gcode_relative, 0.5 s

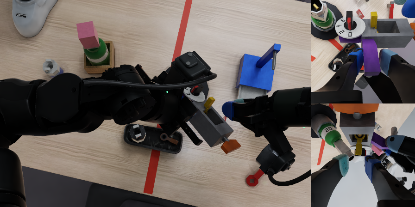R 253 -98 270, 9 73 -67, -40 65 65, 24. L 235 -18 262, 9 -44 -89, -66 -70 28, 18. Camera 128 11 821, 19 4 -98, 19 -98 0

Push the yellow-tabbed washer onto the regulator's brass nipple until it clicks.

T1 G91 G1 X-0.4 Y-0.2 Z0.3 A0.1 B0.3 C-0.3 S24.1
T2 G91 G1 X-1.1 Y1.8 Z-1.8 A0.0 B0.0 C0.0 S0.0
